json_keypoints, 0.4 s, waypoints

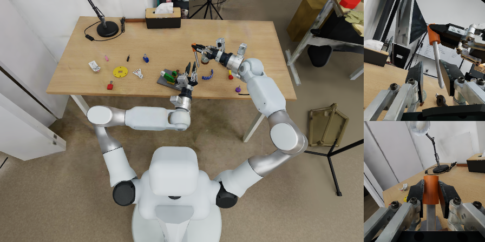R 637 -85 226, 52 85 -2, 80 -50 -34, 20. L 577 -76 169, 94 -20 28, -31 -85 42, 23. Camera -131 -18 877, 48 -1 -88, 0 -100 1
{"right": {"points": [574.4, -187.0, 228.1, 620.8, -74.7, 232.3, 652.6, -94.4, 218.9]}, "left": {"points": [464.8, -52.3, 135.5, 570.9, -94.7, 177.9, 584.1, -58.2, 160.0]}}

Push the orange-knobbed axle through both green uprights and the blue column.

{"right": {"points": [574.6, -189.3, 228.8, 625.7, -79.9, 232.7, 648.1, -93.5, 223.1]}, "left": {"points": [470.6, -69.6, 144.1, 575.3, -106.8, 194.1, 588.6, -71.7, 174.5]}}
